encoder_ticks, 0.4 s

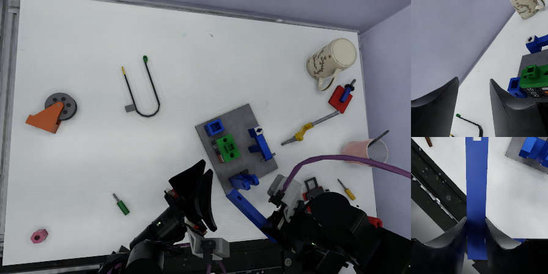R joints 46 76 70 -59 -16 10, 157 -72 174, 10 49 -87, 65 -69 -31, 20. L joints -37 65 16 58 10 40, 283 83 220, 66 -73 18, -46 -58 -67, 37. Camera 297 199 700, 12 -23 -97, -2 -97 23
2566,2917,2849,1380,1869,2159,20,1627,2787,2234,2712,2166,2509,37

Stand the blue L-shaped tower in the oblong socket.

2488,3028,3064,1250,1746,2297,0,1621,2788,2230,2741,2149,2523,38
